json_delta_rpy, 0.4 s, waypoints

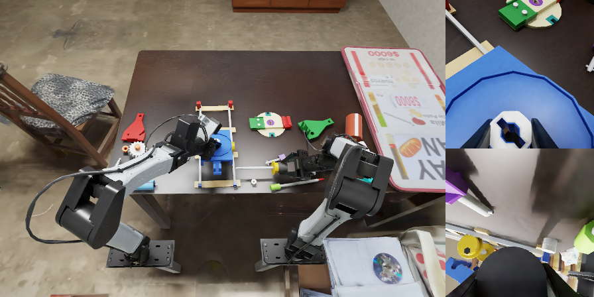R 281 -245 64, 20 72 -67, -95 -3 -31, 40. L 350 6 129, 52 -57 -63, -66 -74 13, 28. Camera -98 -2 843, 51 -2 -86, -2 -100 2

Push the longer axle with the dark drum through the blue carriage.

{"right": {"position": {"x": -1.3, "y": 0.7, "z": -0.3}, "rotation": {"roll": 0.0, "pitch": 0.3, "yaw": 0.1}, "grip": 0.00}, "left": {"position": {"x": 2.2, "y": -1.4, "z": 3.5}, "rotation": {"roll": -0.2, "pitch": -0.6, "yaw": -0.5}, "grip": 0.00}}
